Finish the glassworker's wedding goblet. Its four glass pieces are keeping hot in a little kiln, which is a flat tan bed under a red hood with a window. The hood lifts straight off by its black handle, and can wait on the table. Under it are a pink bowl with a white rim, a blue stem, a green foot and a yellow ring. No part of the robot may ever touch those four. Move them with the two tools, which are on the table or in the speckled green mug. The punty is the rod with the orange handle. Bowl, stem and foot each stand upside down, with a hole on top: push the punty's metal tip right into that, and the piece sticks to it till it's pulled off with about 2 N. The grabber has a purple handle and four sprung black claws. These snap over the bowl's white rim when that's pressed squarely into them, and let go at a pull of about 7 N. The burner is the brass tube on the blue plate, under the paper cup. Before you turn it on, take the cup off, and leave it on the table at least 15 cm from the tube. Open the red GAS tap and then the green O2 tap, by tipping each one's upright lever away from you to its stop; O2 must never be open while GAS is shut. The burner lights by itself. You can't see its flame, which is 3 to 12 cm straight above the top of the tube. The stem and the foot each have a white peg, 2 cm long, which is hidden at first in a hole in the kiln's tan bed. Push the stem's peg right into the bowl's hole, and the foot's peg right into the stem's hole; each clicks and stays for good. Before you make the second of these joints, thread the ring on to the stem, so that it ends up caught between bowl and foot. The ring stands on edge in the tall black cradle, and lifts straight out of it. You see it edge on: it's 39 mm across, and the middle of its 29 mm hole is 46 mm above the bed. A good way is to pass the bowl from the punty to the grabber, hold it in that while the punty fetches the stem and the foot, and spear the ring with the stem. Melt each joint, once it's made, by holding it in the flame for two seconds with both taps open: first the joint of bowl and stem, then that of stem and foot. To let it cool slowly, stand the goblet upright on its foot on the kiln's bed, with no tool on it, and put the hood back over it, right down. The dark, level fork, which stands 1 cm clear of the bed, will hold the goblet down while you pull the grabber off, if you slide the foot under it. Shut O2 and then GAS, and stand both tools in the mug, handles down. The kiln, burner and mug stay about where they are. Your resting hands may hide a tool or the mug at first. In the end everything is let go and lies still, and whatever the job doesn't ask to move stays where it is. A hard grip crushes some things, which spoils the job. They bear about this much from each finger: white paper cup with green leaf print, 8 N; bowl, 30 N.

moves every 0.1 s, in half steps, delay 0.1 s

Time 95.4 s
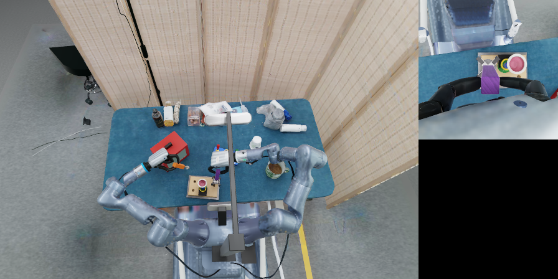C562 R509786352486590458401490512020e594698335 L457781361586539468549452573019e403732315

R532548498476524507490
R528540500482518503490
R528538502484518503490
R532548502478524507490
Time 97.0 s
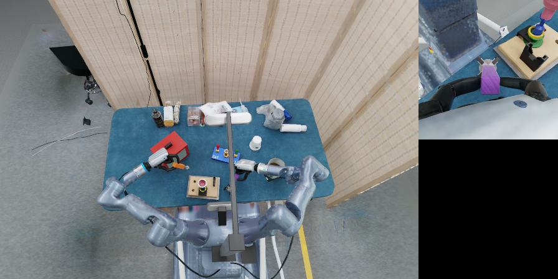C562 R535822356449561440424499564020e608731334 L457781361586539468549452573019e403732315

R525542525506502492490
R523534523513500489490
R527536525513500487490
R531544526513502485490
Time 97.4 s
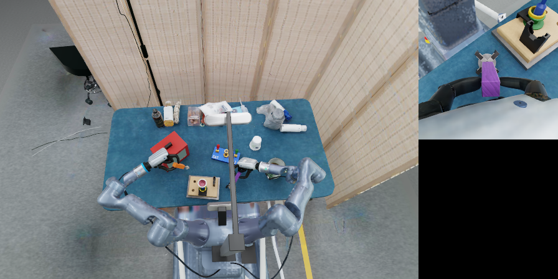C562 R539828362450566444424498565020e607736334 L457781361586539468549452573019e403732315

R529548522513502485490
R535556522513502481490
R533550514509502480490
R531552512507502482490
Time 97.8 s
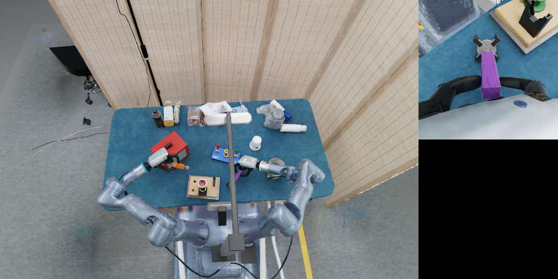C562 R541832366453573450424495565021e607739334 L457781361586539468549452573019e403732315

R530552508507502482490
R522542503503502488487
R504518504502500498500
R502512502
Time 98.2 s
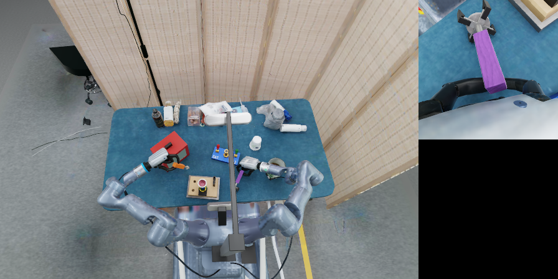C562 R546840368460580454424500565000e607742333 L457781361586539468549452573019e403732315

R500512498500500498500
R502514498
R502516500502502498500
R502516498
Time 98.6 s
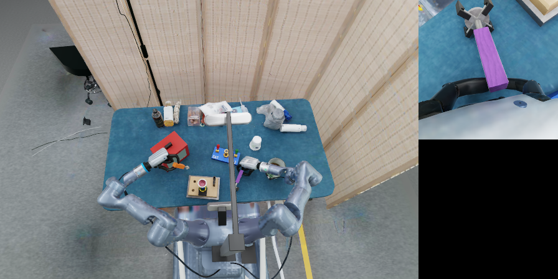C562 R546842369462581455424500565000e607744333 L457781361586539468549452573019e403732315

R500514498500502500500
R500508500
R498504498
hold
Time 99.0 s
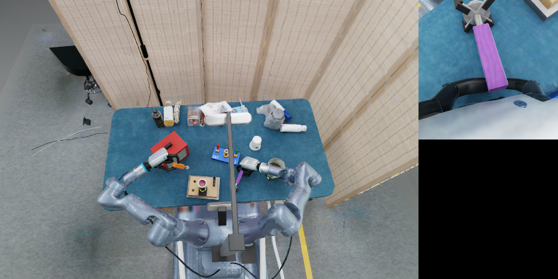C562 R546844369462582456424500565000e606745333 L457781361586539468549452573019e403732315

hold
R500502498500500500540
R500502498500500500540
R500500498500500500535
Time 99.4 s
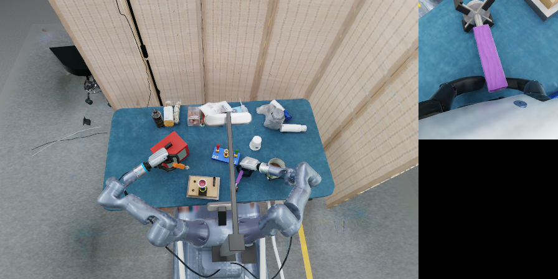C562 R546844369462582456424500565020e606746333 L457781361586539468549452573019e403732315

R500500498500500500518
R500500498498500500510
R500500500500500500505
hold
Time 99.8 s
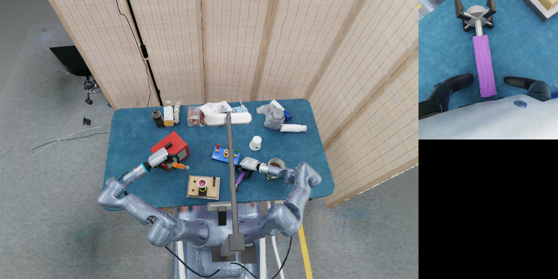C562 R546844369462581456424500565043e607745332 L457781361586539468549452573019e403732315

hold
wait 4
R496488494511500491500
R493476490521500483500
R493474486523504481500
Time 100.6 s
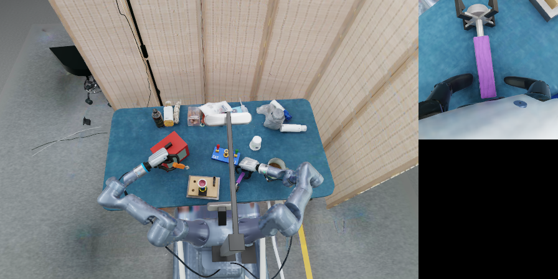C562 R545843368467586462423499564043e609744330 L457781361586539468549452573019e403732315

R497486486525506477500
R493492480523506479500
R491492477521506481500
R487494475523504481500
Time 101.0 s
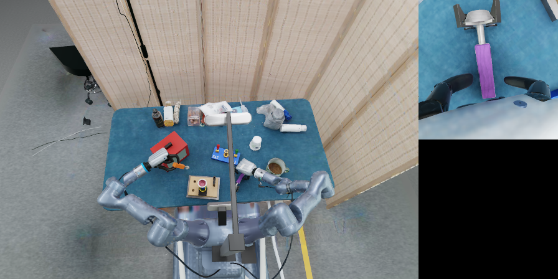C562 R544840366484597483422498563043e618745320 L457781361586539468549452573019e403732315

R485496477525502481500
R487502477523498483500
R487502481525492481500
R487502481527488479500
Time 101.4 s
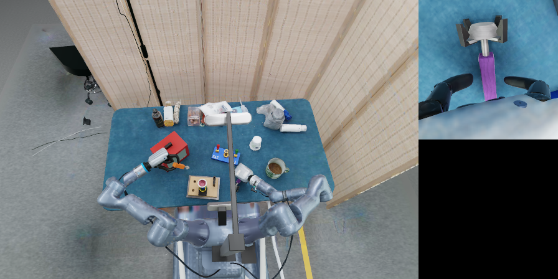C562 R543839362500600503420498560043e618750318 L457781361586539468549452573019e403732315

R485502483525488479500
R489508489517492489500
R492514494506496496500
R500516498504498496500
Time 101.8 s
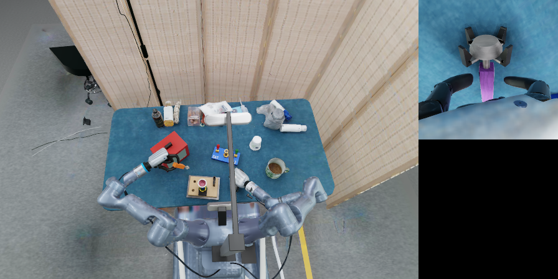C562 R540840359511598518416499554043e615756318 L457781361586539468549452573019e403732315

R498514496504498496500
R498514496504498496500
R500510498
R502504500502500498460
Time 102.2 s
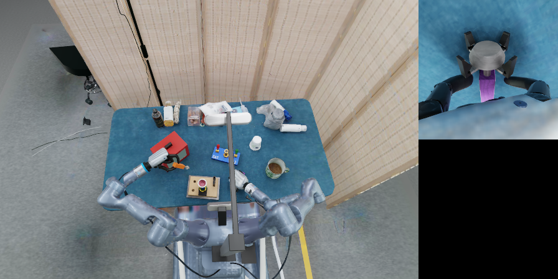C562 R540843359513597521415500553043e613759318 L457781361586539468549452573019e403732315

R502500500502500498460
R500500500500500500478
R500500500500500500486
R500500500500500500486
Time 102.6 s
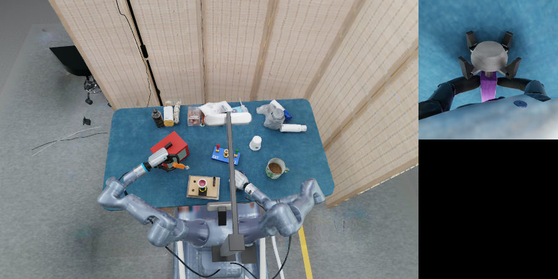C562 R540843359513597521415500553019e613759318 L457781361586539468549452573019e403732315

R500500500500500500486
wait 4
R500468500
R500436500
R511424511499502512490
R525432515497504522490
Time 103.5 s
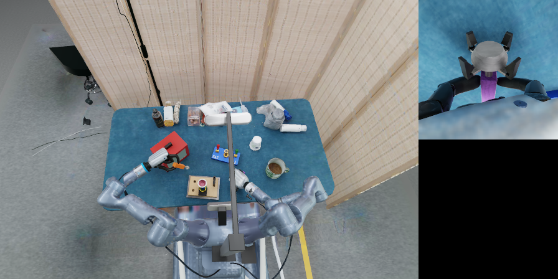C562 R540835358511597520415498553019e616754318 L457781361586539468549452573019e403732315

R541452522497504526490
R545466520494504530490
R553474521494504528490
R551474521494506528490
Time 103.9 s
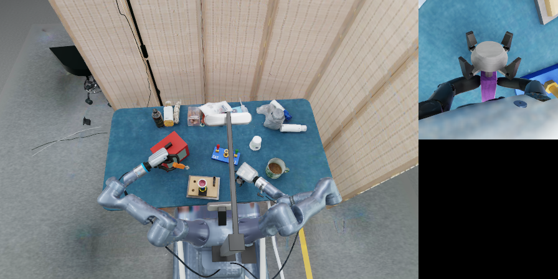C562 R546826361488598513420482558019e624743313 L457781361586539468549452573019e403732315

R553474521493510524490
R553474517489512523490
R551472515487514523490
R551472515485516523490
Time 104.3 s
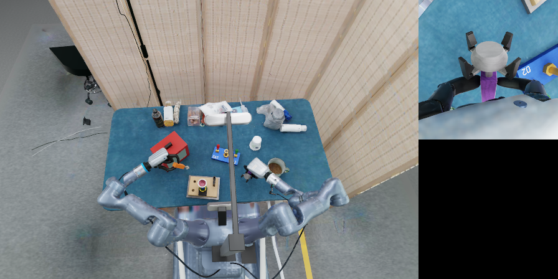C562 R556820365468595506431472567019e626735310 L457781361586539468549452573019e403732315

R549468513483518523490
R549466513485518521490
R546462510485518521490
R546460510483520521490
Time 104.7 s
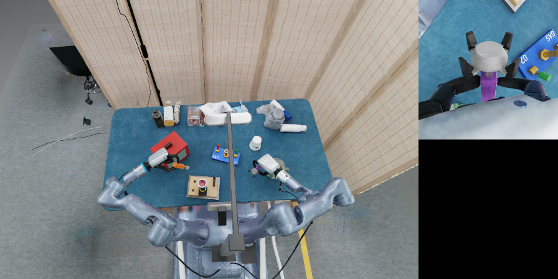C562 R565814367451587499446471579019e627729309 L457781361586539468549452573019e403732315

R547460513483522519490
R547462511483522519490
R550470509483524517490
R552478509483528513490
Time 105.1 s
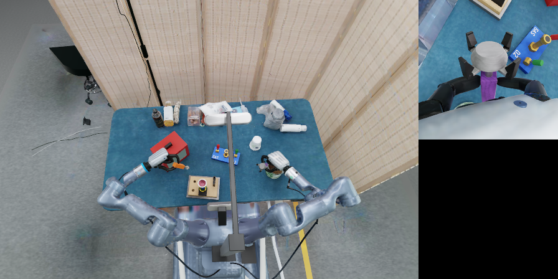C562 R574806369437578496464475590019e628721307 L457781361586539468549452573019e403732315

R532490504490518507490
R530498502492516506490
R534500502490518505490
R538500502490520503490
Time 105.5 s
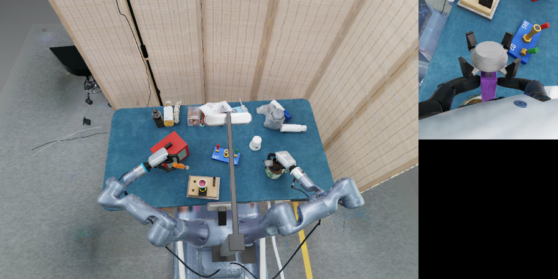C562 R581804370432573499478481596019e628717304 L457781361586539468549452573019e403732315

R520500501494512502490
R516500501494510502490
R518500501494510502490
R520500501496510502490
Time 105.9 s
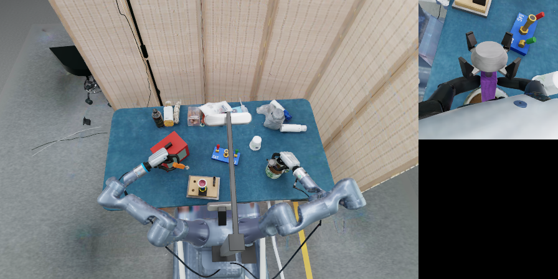C562 R585804370430572502488486598019e628715303 L457781361586539468549452573019e403732315

R516500501496510502490
R516500501496510502490
R516500501496510502490
R516502501496510502490
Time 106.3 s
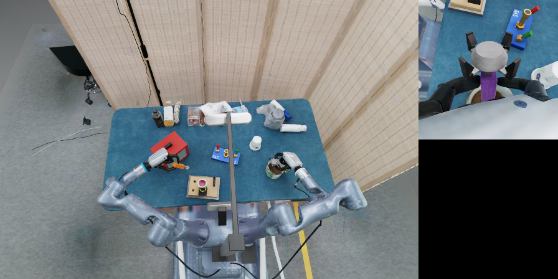C562 R588804370429571504495488599019e628714302 L457781361586539468549452573019e403732315

R510500501
R504500500
hold
hold
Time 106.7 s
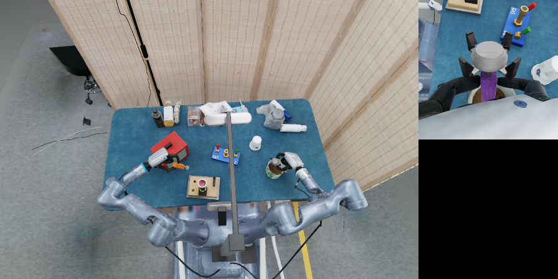C562 R590804370429570506498490599019e628714302 L457781361586539468549452573019e403732315

R500528500
R500552500
R498544498
R498536498
R500534500
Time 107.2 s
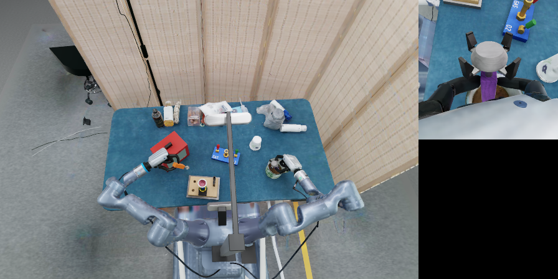C562 R590812370429570506498490599019e629721303 L457781361586539468549452573019e403732315

R500534498
R500526500
R498520500
R498516498
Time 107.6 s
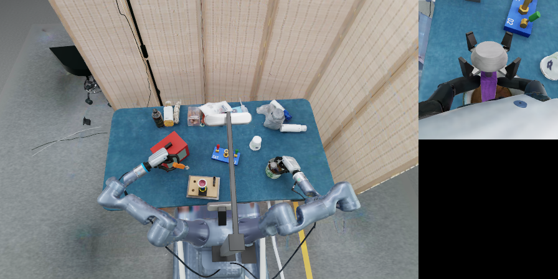C562 R590818371429570506498490599019e629727303 L457781361586539468549452573019e403732315

R500510498
R500510500
R500512500
R498514500
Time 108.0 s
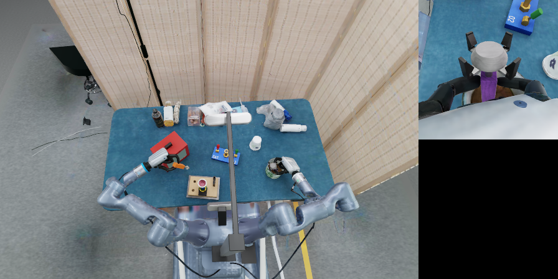C562 R590820370429570506498490599019e629729304 L457781361586539468549452573019e403732315

R498514500
R500508500
R500504498
hold
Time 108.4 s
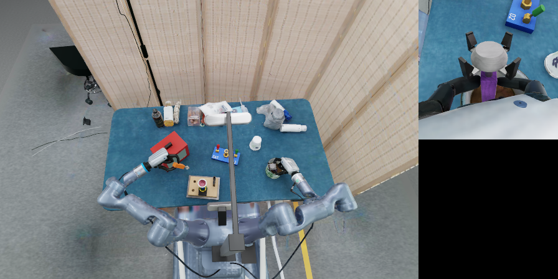C562 R590822371429570506498490599019e629731304 L457781361586539468549452573019e403732315

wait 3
R500500500500498500524
R500500500500498500524
R500500502500500500512
R498500502500500500505
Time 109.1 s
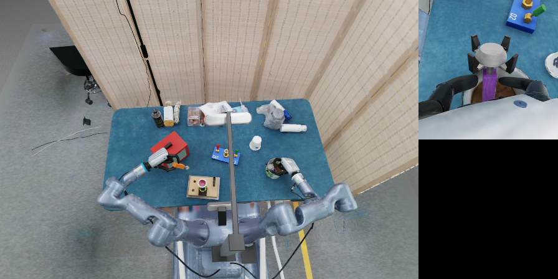C562 R590822370429570506498490599029e629731304 L457781361586539468549452573020e403732315

hold
hold
hold
R510488501
R522478499
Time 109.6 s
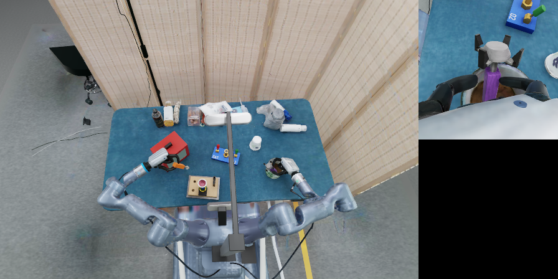C562 R590822370429570506498490599029e629731304 L457781361586539468549452573020e403732315

R532474500
R532476500
R536478500
R540480498
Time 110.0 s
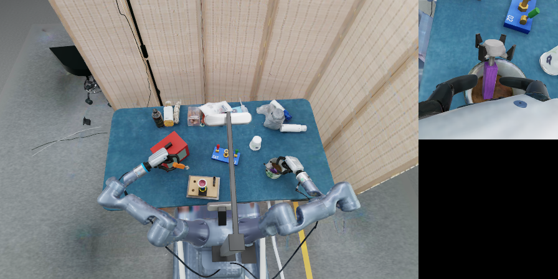C562 R595817371428569506498490599029e629726303 L457781361586539468549452573020e403732315

R552490499
R560498497
R533488516496500492509
R498474536493498488509
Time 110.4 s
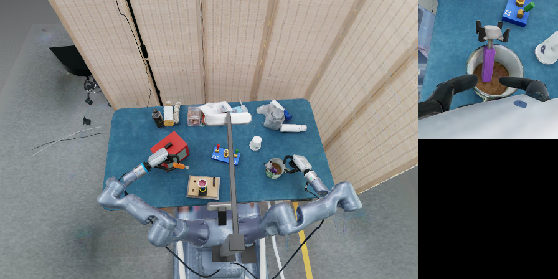C562 R604815371429570505498491600031e629723303 L457781361586539468549452573020e403732315

R469462552493498488512
R459466552493498488511
R451468549491498489507
R474480531494500494500
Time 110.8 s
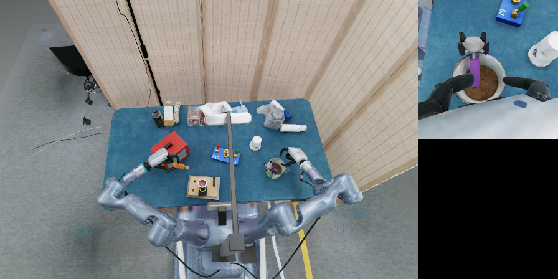C562 R598809380436577500496497600040e626714309 L457781361586539468549452573020e403732315

R470486530494500494511
R462492538493500488511
R443480553495496490508
R466488532494500496505
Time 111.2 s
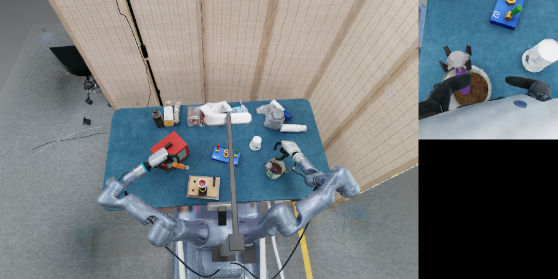C562 R590806388442581496495501600047e621708314 L457781361586539468549452573020e403732315

R465500526496500494512
R454514532495500488511
R434514540494498492508
R459508524496500496505
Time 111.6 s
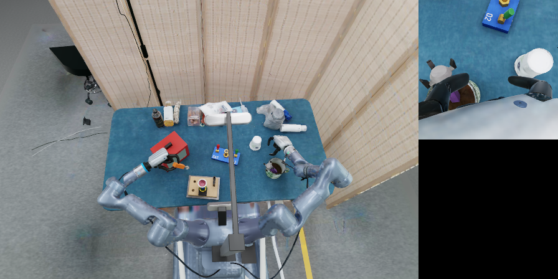C562 R582807395448585493494505600055e615706322 L457781361586539468549452573020e403732315

R463516516498500494510
R453530517499502488510
R433534520499502488507
R457520514
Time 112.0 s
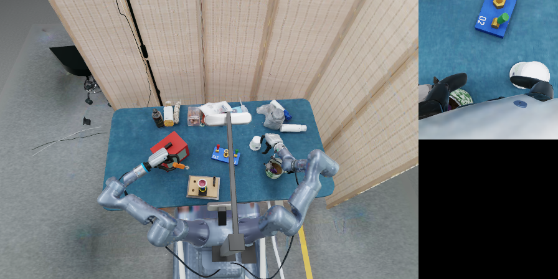C562 R571812400455589492495507600061e603708333 L457781361586539468549452573020e403732315

R460520508500502494506
R453528509503506486506
R432534506503506484506
R456522504502504492505
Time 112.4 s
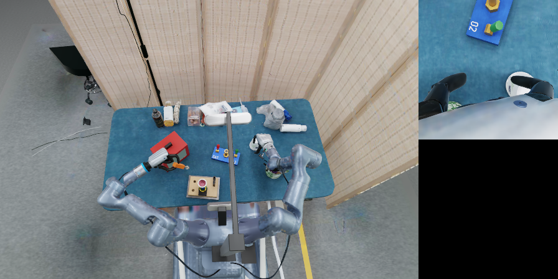C562 R563817401461592494498506600063e592710341 L457781361586539468549452573020e403732315

R458518500503506490505
R450522503505510482500
R424526498503508480500
R456516500503506488500
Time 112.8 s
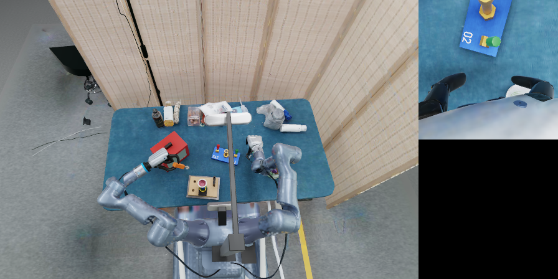C562 R552821402470595497503504600064e576715346 L457781361586539468549452573020e403732315

R456518498505508488500
R452526499505514482500
R438526493503508486500
R468534492502506494500
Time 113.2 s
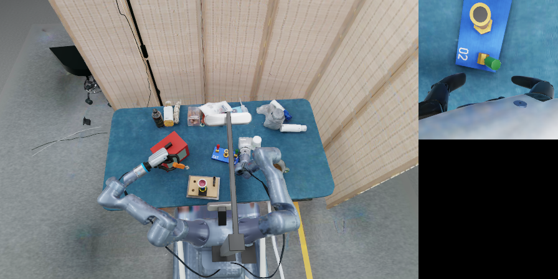C562 R542826401481598501509501600064e559722347 L457781361586539468549452573020e403732315

R492546494
R499536482
R497514474
R496500472
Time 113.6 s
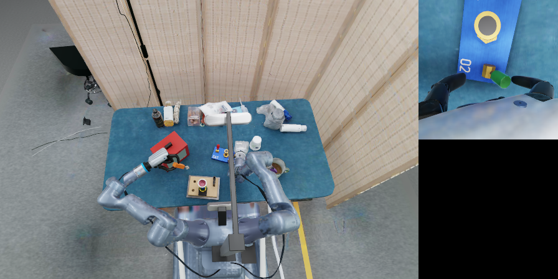C562 R539832399482598502512500599064e553729346 L457781361586539468549452573020e403732315

R492500472
R490502469
R490502467
R492502468
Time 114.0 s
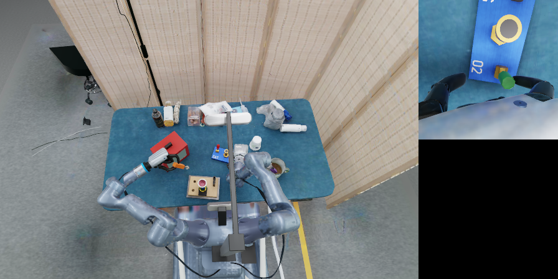C562 R538832393482598503512499599064e551730346 L457781361586539468549452573020e403732315

R492502468
R495502480
R498502492
R500490500
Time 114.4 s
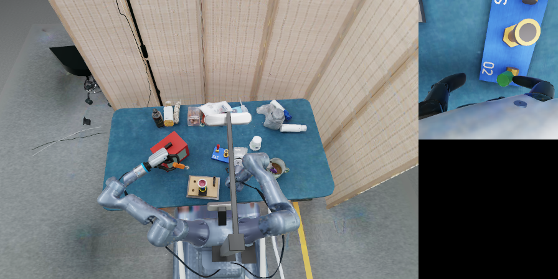C562 R537832389482598504512499599065e550730346 L457781361586539468549452573020e403732315

R504476508
R503454510
R503438510
R500460506
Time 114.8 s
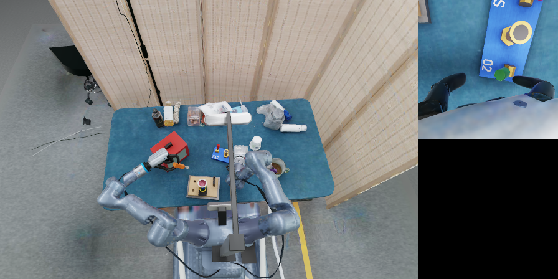C562 R537826390483598502511500599066e552725346 L457781361586539468549452573020e403732315

R500484504
hold
hold
R502498502
